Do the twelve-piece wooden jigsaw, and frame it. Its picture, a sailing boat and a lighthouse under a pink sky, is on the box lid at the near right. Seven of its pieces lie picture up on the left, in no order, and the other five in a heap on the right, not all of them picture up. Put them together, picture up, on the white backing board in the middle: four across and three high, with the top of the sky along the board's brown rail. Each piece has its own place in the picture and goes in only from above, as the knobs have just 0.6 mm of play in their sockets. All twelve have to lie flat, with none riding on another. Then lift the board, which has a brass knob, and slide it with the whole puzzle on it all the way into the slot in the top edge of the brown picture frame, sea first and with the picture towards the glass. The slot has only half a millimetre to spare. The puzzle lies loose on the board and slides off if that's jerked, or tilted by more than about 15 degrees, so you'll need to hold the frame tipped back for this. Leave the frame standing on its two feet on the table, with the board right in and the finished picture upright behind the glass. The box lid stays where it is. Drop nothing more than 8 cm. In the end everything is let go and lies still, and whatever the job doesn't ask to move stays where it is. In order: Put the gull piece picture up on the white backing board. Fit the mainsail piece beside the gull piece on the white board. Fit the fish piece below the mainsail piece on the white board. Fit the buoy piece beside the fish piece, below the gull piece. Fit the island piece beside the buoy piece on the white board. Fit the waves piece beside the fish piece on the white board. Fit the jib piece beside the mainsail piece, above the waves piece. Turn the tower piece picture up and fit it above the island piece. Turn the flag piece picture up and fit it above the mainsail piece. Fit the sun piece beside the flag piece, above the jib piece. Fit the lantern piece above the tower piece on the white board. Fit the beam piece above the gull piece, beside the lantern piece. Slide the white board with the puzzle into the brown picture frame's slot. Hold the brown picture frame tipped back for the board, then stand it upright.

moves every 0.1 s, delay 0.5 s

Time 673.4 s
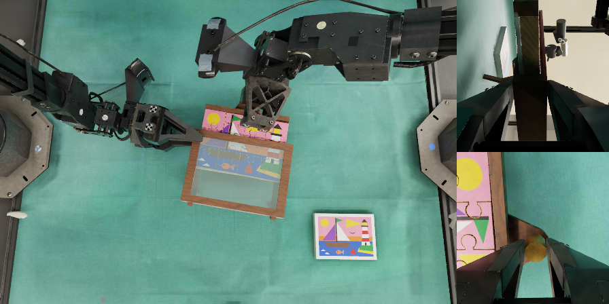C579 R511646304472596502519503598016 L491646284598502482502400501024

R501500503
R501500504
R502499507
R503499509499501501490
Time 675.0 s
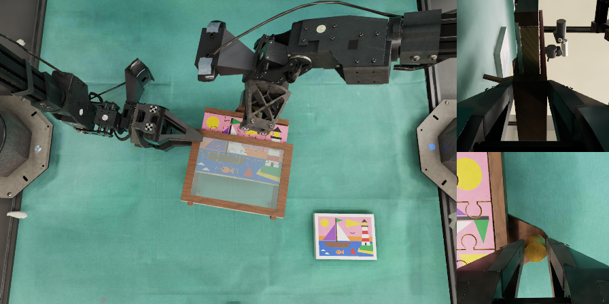C579 R511647302471596501519505598016 L491646284598502482502400501024

hold
R499500496
R499499493
R498499491
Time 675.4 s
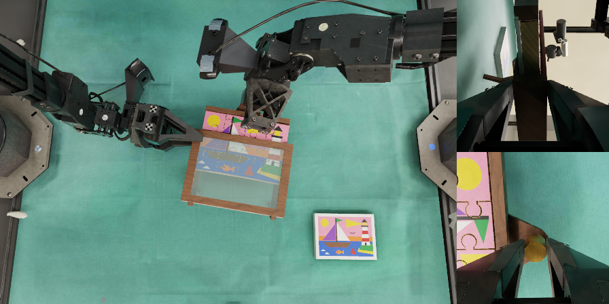C579 R511647303471596501519505598016 L491646284598502482502400501024

R497499488
R498499488
R498500487
R497499488
R497499486
R497499486
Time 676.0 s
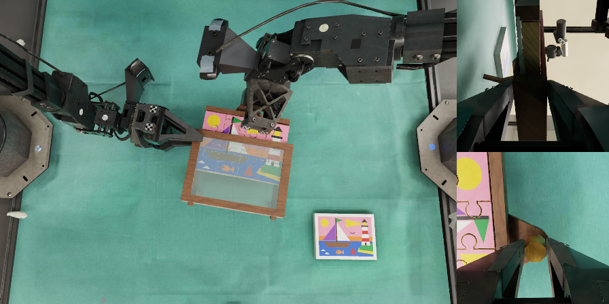C579 R511646302471596502520504598016 L491646284598502482502400501024

R497499486
R497500486
R497499486
R497499486
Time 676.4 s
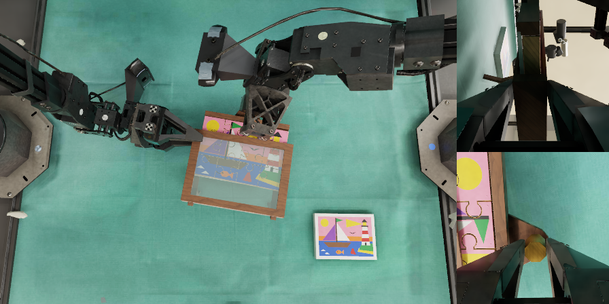C579 R511646299471596502520504598016 L491646284598502482502400501024

R497499485
R497499484501499500490
R496499483
R496500485
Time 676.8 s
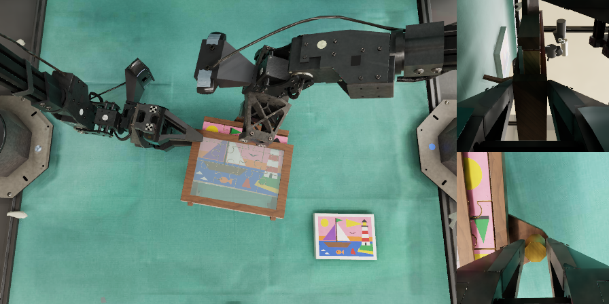C579 R511646297471596502520504598016 L492646284598502482502400501024

R497500488
R497500490
R497500491
R497500491
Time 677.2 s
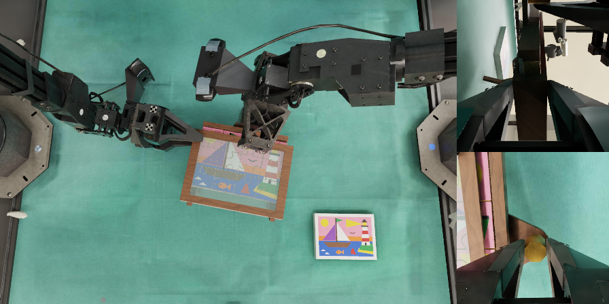C579 R510646294471596503521503598016 L492646284598502482502400501024

R497500491
R498500493
R498500494
R498500495
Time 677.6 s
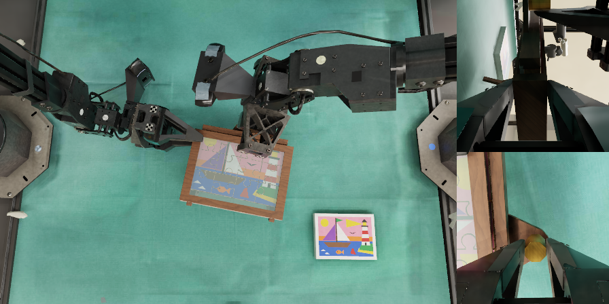C579 R510646293471596503521503598016 L492646284598502482502400501024

R499501496
R498501497
R498501498
hold
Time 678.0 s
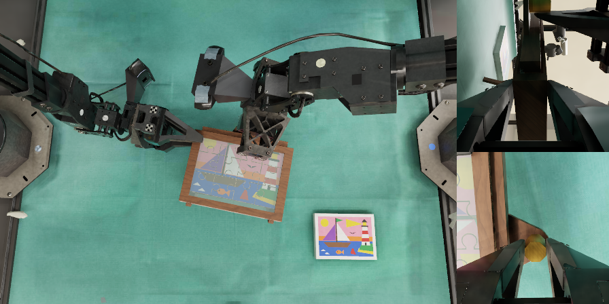C579 R510646292471596503520503598016 L492646284598501482501400501024

hold
hold
R500501502
R500500503
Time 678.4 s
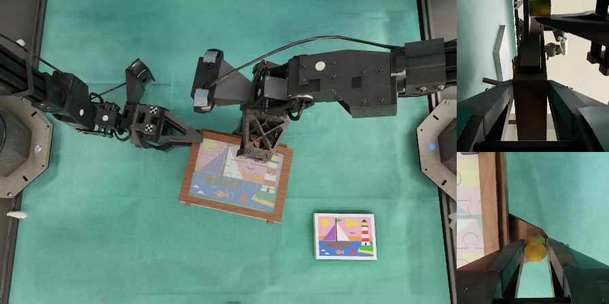C579 R510646291471596503520503598016 L492646284598501482501400501024

R500500502
R500500503
R500500502
R500500502
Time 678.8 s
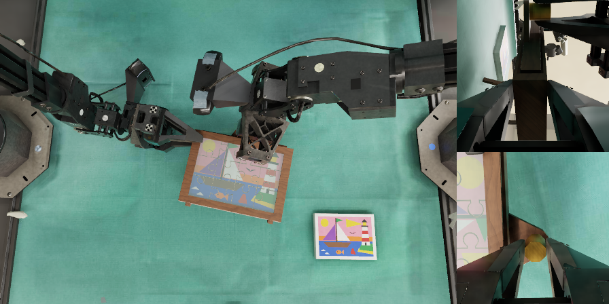C579 R509646291471596503519503598016 L492646284598502482502400501024

R500500502
R500500502
R500500502
R500500502
R500500502
R500500498
R499499496
R499500496
R500500496
R499500496
R499500496
R499500495
R499500496
R499500496
R500500496
R499500497
R499500494
R498500491
R499499493
R499500493
